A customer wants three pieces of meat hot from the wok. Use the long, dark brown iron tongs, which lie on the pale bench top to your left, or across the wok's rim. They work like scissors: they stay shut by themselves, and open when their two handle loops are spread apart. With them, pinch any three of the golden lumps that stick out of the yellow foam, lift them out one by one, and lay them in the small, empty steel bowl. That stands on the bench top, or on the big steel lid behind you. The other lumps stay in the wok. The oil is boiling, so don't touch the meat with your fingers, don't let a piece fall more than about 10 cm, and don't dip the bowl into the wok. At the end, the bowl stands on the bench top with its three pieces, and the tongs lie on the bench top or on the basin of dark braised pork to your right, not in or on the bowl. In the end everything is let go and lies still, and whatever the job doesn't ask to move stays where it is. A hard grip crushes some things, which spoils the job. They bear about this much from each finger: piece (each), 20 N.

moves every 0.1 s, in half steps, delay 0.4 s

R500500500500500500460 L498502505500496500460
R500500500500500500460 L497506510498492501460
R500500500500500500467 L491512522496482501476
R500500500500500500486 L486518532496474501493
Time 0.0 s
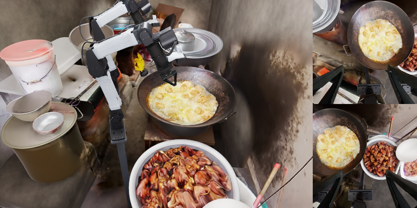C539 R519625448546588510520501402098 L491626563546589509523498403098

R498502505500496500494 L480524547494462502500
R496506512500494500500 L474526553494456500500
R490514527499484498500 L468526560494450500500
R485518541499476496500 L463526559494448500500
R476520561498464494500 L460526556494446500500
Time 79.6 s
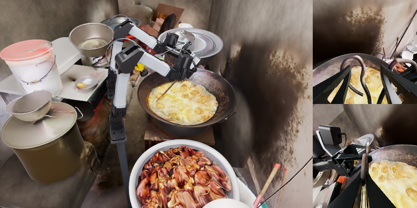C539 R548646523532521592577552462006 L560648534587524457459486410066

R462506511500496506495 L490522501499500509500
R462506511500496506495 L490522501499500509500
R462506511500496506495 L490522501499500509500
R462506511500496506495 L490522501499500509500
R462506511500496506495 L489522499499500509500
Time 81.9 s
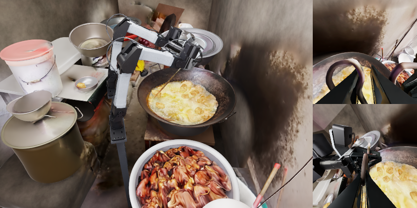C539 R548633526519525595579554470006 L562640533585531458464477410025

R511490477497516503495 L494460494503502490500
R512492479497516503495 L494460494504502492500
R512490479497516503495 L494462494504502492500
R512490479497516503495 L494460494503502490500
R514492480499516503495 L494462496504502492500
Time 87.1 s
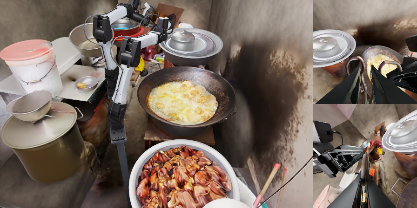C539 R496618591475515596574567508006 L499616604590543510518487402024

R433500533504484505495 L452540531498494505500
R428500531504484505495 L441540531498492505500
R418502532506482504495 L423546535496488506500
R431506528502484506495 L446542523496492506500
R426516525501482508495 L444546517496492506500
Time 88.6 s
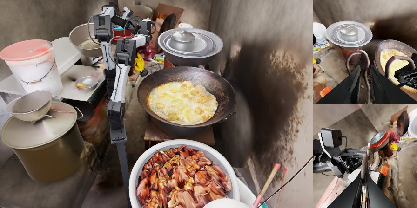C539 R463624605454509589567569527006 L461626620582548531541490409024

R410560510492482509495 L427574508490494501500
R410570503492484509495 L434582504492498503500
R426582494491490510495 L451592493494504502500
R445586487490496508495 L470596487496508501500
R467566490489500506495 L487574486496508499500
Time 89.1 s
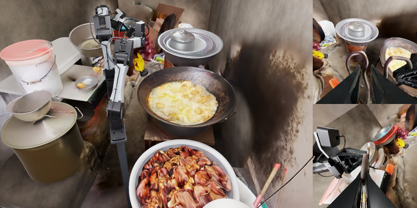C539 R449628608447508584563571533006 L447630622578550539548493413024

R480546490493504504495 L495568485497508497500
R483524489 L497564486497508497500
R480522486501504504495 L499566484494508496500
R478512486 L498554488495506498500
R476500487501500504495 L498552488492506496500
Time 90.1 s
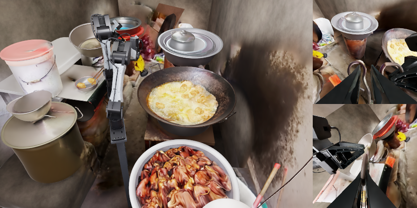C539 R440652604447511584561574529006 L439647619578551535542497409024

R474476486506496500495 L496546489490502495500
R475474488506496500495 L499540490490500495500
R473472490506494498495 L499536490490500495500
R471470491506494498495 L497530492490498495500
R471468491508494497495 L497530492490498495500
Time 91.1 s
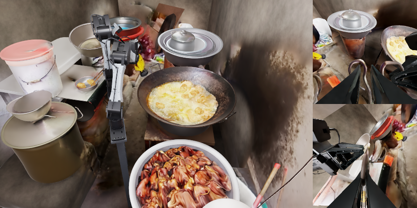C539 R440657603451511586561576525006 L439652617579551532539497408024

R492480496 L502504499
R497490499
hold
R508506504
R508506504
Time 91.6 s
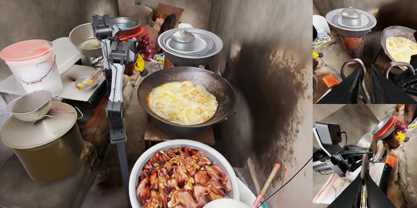C539 R437654602449510585561574528006 L439655617580551531540494408024

R508506504
R506506506501502502495 L501502504498500501540
R504506507 L503504508498500501540
R504508511505504502495 L506508513497502499523
R492506513509502501495 L508512512496502499507
R490508514509502501495 L509516514496502501505
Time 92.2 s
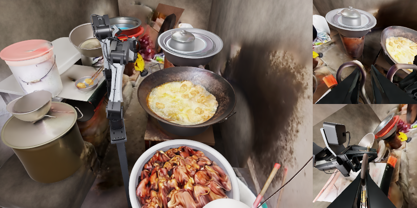C539 R436652601447509584560574530006 L439656617580551531540494408035

R486506513509500501495 L508518512496502506500
R487498511508496499495 L507510508493502504500
R486490509508494499495 L506504506491500505500
R498462511508492499495 L518476509491500505500
R508436516510490499495 L527452512494498506500
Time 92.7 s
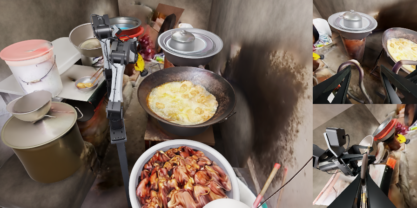C539 R438652602450506586560574529006 L439656620581548533540495408065

R529410516509492497495 L549426515495500504500
R542394511511494496495 L565410510
R551400501513496494495 L576416499496502501500
R552406493512498492495 L580424492497502499500
R551416489511500490495 L580436487496504499500
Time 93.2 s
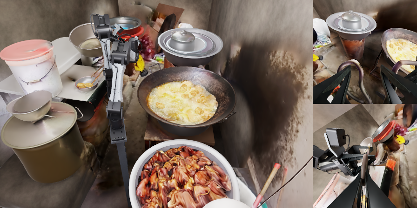C539 R441651604452506587560575528006 L442654621582549531538495408066

R527432493512498492495 L554452492
R527434493513500489495 L556452491497502499500
R533432491513500487495 L564450489499502498500
R546424486513502487495 L580444485499504496500
R532426487513500487495 L563446487
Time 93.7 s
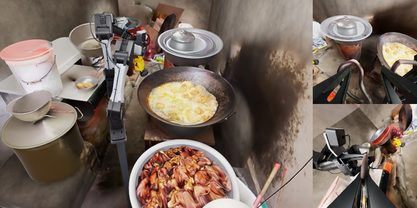C539 R455640605454506589560576526006 L457643622583549526533493406066

R530424488513498487495 L561444486501502497500
R532424489513500487495 L565444486499502498500
R544420487512502485495 L580440485501504497500
R528428490514500485495 L563448487501502497500
R528430488512500485495 L562450485499504498500
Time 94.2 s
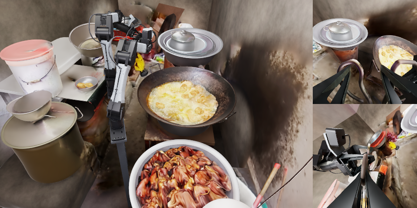C539 R467635603460507591563575521006 L470638620585548520527491404066

R531432485512500485495 L568452481499504498500
R542428481512502485495 L581450478499506496500
R527438486510500486495 L564460482499504496500
R522442478510500486495 L559466474497504497500
R525442468510500486495 L564466463497506497500
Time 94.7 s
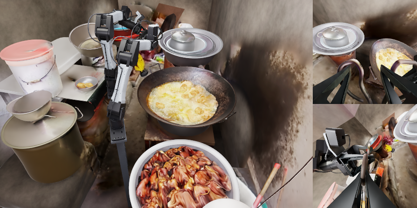C539 R480628601466508594566573517006 L484631618587546515522491403066

R536440458508502487495 L576462451497508497500
R518442466510500486495 L557466462
R512446460510498486495 L550468455499504496500
R514450453507498485495 L551472446497504499500
R522450440507500485495 L561472432497504499500
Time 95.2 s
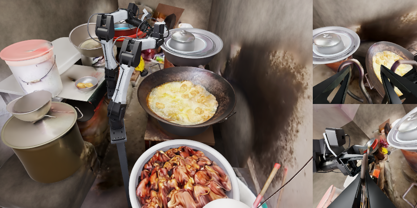C539 R491624597471509595568572514006 L496627614589545511517491402066

R507454451508496487495 L544478445
R505458452508496487495 L543480445497500499500
R508464451506496487495 L546488444496500501500
R518466443504498488495 L558490434494502502500
R504468456504494488495 L541494448494500502500
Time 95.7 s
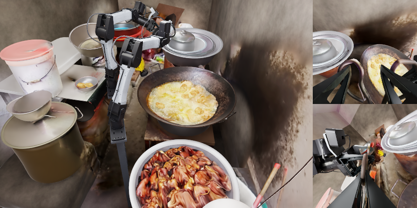C539 R504619587479510597571570508006 L510622603591541503508490401066

R503466454504494486495 L541492448494500502500
R507464451504494486495 L546490444496502501500
R516462442506496485495 L557486432496502501500
R504464456506494485495 L543488447
R505462458506494485495 L546488448496502501500
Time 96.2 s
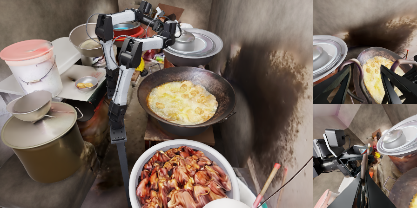C539 R513616577485510598572569504006 L520619593592539499503490401066

R510460454506496485495 L553484444497504499500
R521458444505500484495 L564480434497506499500
R508460457505498484495 L551486446
R507464459506496485495 L550488447496504501500
R513464458503496484495 L555490445496504501500
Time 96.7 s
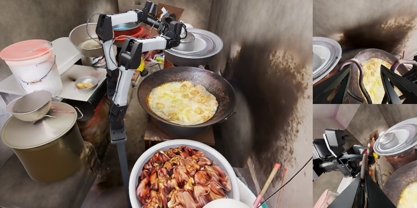C539 R521614567489511599573568501006 L529617583592538495499489401066

R522464448503498484495 L566488433496506499500
R510462461505496484495 L554488448
R507456464506494481495 L551478451499502498500
R509454459504496482495 L553476444497504497500
R519452449504498480495 L563476432497506497500
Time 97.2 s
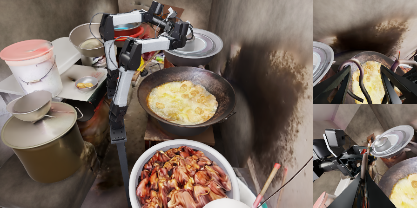C539 R531612556496513599574567495006 L539615571592537488492488401066

R504456467504492482495 L545480453
R499462466504494480495 L543484452499504496500
R499466460503498478495 L544488443498508494500
R502470457503500478495 L546490438498508494500
R500482451501504478495 L545502428496514495500
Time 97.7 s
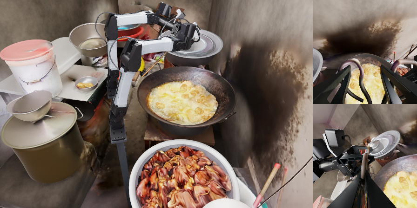C539 R540611546504514599574566488006 L550614560591536481485486402066

R497496448498508482495 L544516424495516498500
R493500462499504484495 L536520437494514500500
R494504464496506482495 L536524437494514500500
R495510461496506482495 L539526434495516498500
R490504472498502482495 L532524445496512499500
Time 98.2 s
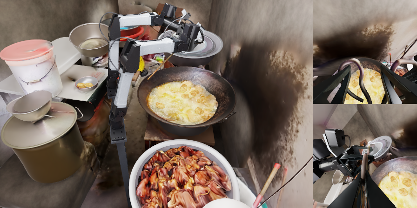C539 R546609535513514598576562481006 L557612549591530473476487404066

R489522480497500486495 L526540453496510501500
R486532490497496486495 L522548465497508503500
R483532493496496489495 L519550468496506506500
R481536500497492491495 L513556476496502508500
R477532506497488491495 L510552486498498505500
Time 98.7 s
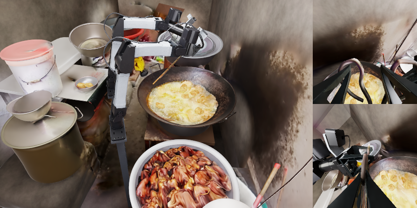C539 R551612525526516595576557470006 L563614537588525460463486408066

R475530508497486491495 L509548489498498505500
R475524508499486492495 L507544489498498507500
R476518510499486492495 L508536491498498507500
R476514510499486492495 L508532491498496507500
R476514510499486492495 L508534491498496505500
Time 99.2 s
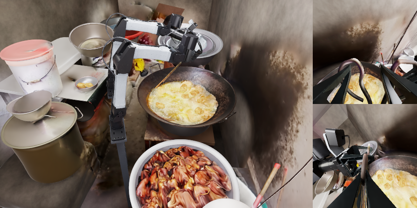C539 R552619522531516594575556465006 L565621533586524456458485410066

R474516511499486492495 L508534491499496504500
R474518511497484492495 L506538492498496507500
R474512511498484494495 L506532492498496507500
R477506512499484492495 L508526491499496504500
R477504512499484492495 L508522493500496506500
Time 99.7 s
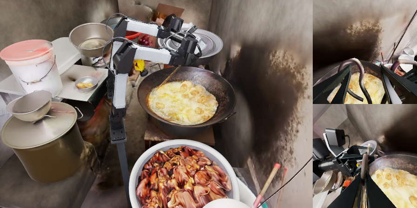C539 R552622522532516593576555465006 L565625533586524455458485410066

R475502513500484494495 L506522494500496506500
R475502513500484494495 L506520494500496506500
R475502513500484494495 L506520494500496506500
R475502513500484494495 L506520494500496506500
R475500513500484494495 L506518494499496504500
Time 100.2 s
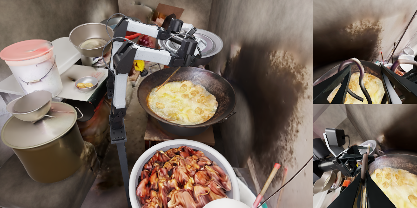C539 R552624522532517593576555464006 L565627533586524455458485411066

R475498515501486496495 L505514496
R475496515501486497495 L503512497
R475494515503486497495 L503510497
R475494515503486497495 L504510499
R475494515501486497495 L503510497
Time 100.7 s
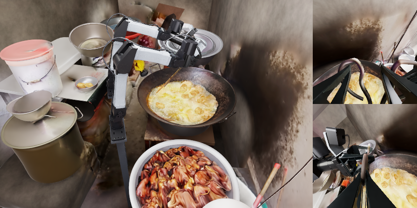C539 R552625521533517593576553464006 L565628532586525456458485410066

R475492515502486499495 L503508497
R475492515502486499495 L503508497
R479490513500484500495 L508508497497498503500
R483488512498484501495 L509506497495496504500
R493482511494480502495 L518504496491492505500
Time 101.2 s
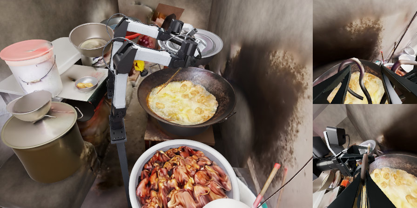C539 R552626521533517593577552464006 L565628532586525456458485410066

R500474513494474500495 L523494499489488504500
R500474517497474499495 L522492503492488501500
R501476516497474497495 L527494504491486499500
R501478515497474497495 L526494502489486499500
R501480515497472497495 L526496502489486499500
R499488515497472499495 L525504504492484501500
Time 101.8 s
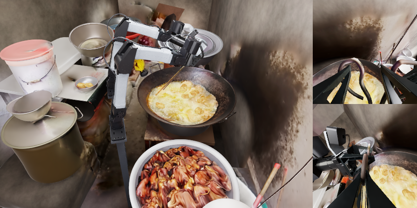C539 R553626520530524592576553462006 L566630531586526456461478411066

R495492516497472497495 L523508505489484499500
R491494518499472498495 L519510506491486499500
R488500519500474500495 L513514508494486500500
R484504520501474502495 L511518509495486504500
R482502521503476503495 L509516508497490503500
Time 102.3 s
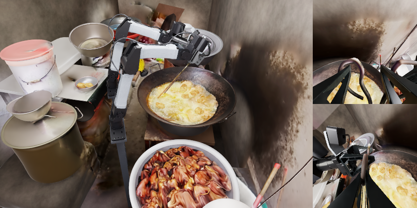C539 R557625518525531592578550462006 L569630530588523459466471411066

R480498522508478504495 L510510509498490501500
R478498522508480506495 L509508508500492500500
R478498522509480508495 L507510508501492502500
R478498522509480508495 L507510508501492502500
R478498522509480508495 L507508508501492502500
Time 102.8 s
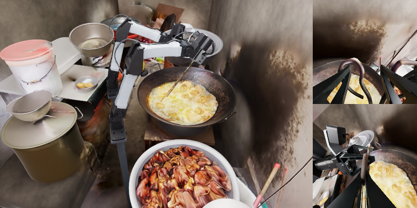C539 R558625518522536591581546462006 L570630530590521461469467411066

R478498522509480508495 L507508508501494502500
R478498522510480509495 L507508508501494502500
R474504524510480509495 L503514509501494502500
R470512525510480509495 L501522510501494502500
R462530526510480509495 L492542513501494502500
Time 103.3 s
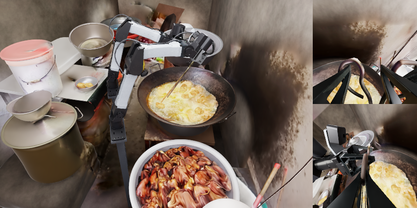C539 R558625518522536591581545463006 L570630530590521462469467411066

R455548528510480509495 L484560514499494504500
R450560526508482512495 L480570511499496504500
R448550522507486508495 L482562508
R453522518507488508495 L489532504
R453518516505488509495 L488528502
R453518518505488509495 L488526502
R453518516505488509495 L486528503
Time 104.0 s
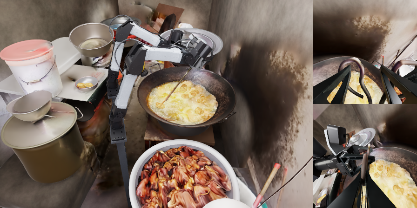C539 R557636519519534592582546466006 L568641531591522465473468409066

R451516517505488509495 L486528503
R453510518507488508495 L488520502
R455504517507488508495 L490514501
R455502517505488509495 L491512503
R456500519505488509495 L491510503
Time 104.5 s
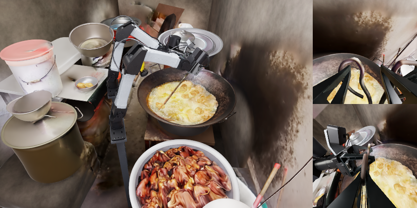C539 R554643519519535592582546466006 L565648531591522465473468409066

R456500519505488509495 L491510503
R453506518505486509495 L489518504
R454508520506486511495 L489518504
R456508519506484511495 L489518504
R458508521506484511495 L491520505500500506500
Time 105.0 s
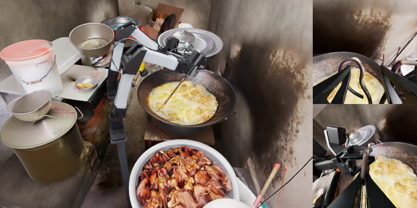C539 R552646519520534592582545465006 L564651531591520465472468409066

R458508521505484513495 L491520505500500506500
R458508521505484513495 L491520505500500506500
R460508520505484513495 L491520505500500506500
R458508521504484511495 L491520505500500506500
R458508521504484511495 L491520505500500506500
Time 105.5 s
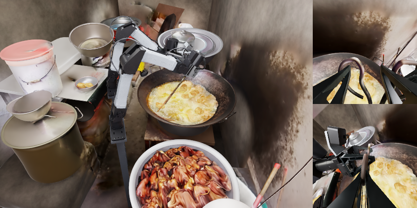C539 R551646519521534592582544465006 L563651531592518465472468409067

R460508520505484513495 L491520505500500506500
R470508519503482514495 L495514504498498507460
R481506517503482514495 L499510503497498510460
R508508512497484516495 L508492504496496506478
R534512505496486518495 L514480504496496506500
R537512504499488515495 L515480507497496503500
R535512498499492511495 L515474512
R529506492501498508495 L514468510500498494500
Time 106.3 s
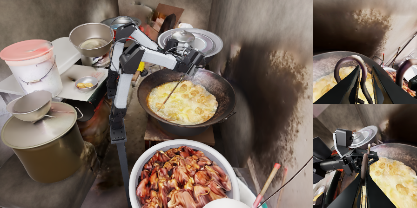C539 R549644520518533593584544468006 L563652530591520465472467410028

R526504489501500508495 L513466508502498493500
R524488490501502508495 L513450506502500493500
R521472488501502508495 L513434506502500493500
R521440488503502508495 L513402506501500491500
R520414489504502507495 L513374508502498489500
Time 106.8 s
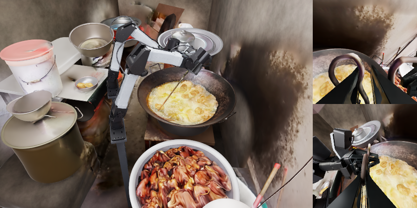C539 R552644522509537592584547473006 L564653530591524465475464410024

R516398492506500506495 L510358511504498486500
R513394494508500506495 L508354512503496484500
R511422494508498506495 L506382513504496486500
R511448494507498508495 L504410511502496489500
R509480495506498513495 L502444512502498493500
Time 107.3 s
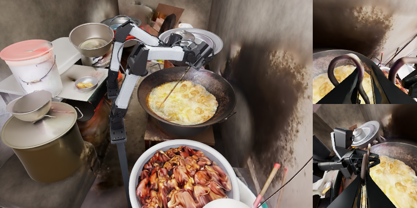C539 R554635521510540591583547470006 L565645529589527464475462411024

R509496495505498513495 L499460511502498493500
R509500495506498513495 L499464511502498493500
R509500495506498513495 L500466513502496493500
R507500496506498513495 L500464513502496493500
R507500496506498513495 L500466513502496493500
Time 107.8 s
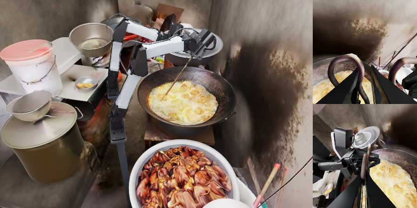C539 R554622521512539591584545470006 L567631529590524464474463411024

R507502496504498511495 L499468511502498493500
R505504496503500509495 L498470507502498493500
R501506497501500510495 L499474503502500493500
R499508498501502508495 L497476503502500493500
R500508500500502506495 L499478503502500493500
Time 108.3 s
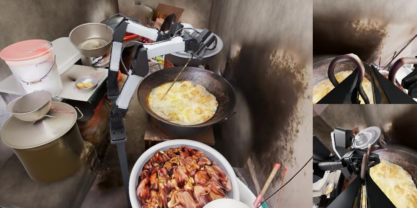C539 R555621521510538592584546472006 L567630529590525465475463410024

R500508500500502506495 L499480503
R501510497 L499482503
R501510497 L499484503
R502512499 L499486503
R502512499 L501488502
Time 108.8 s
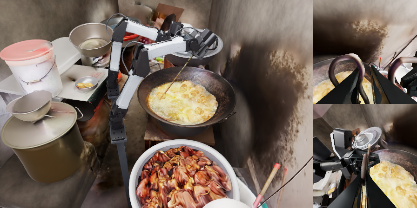C539 R555620521509536593583548473006 L567629529591524465475464410024

R501512497 L501488502
R501512497 L500490500
R501512497 L500490500
R501512497495502504495 L500490500
R501510497494502502495 L500490500
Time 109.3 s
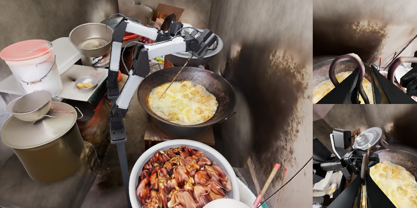C539 R555620521508535593583549474006 L567628529591524466475464410024

R503508497 L499490498
R503508497 L500490500
R503506497 L500492500
R504508499 L500492500
R506508498 L501492502
R506508500 L501492504
R506506500 L501492502
